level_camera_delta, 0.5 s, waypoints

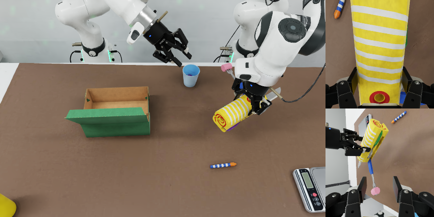R 77 621 670, 73 60 -33, -62 78 6, 48. L 287 721 541, -8 99 6, -57 -10 82, 69. Camera 896, 0 81 59, 100 0 0

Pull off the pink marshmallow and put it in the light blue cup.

R461398538503512457517 L473403498512453510460
